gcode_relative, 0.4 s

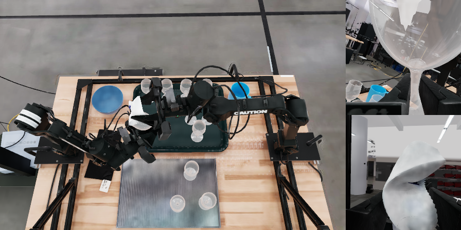R -12 119 456, -19 95 26, 98 19 4, 39. L -5 65 311, 55 -80 25, -81 -43 39, 8. Camera -302 4 1047, 42 1 -91, -1 -100 -1

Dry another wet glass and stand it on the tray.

T1 G91 G1 X0.0 Y0.0 Z0.0 A0.0 B0.0 C0.0 S35.1
T2 G91 G1 X-0.1 Y-0.3 Z0.2 A-0.2 B0.3 C0.5 S0.0
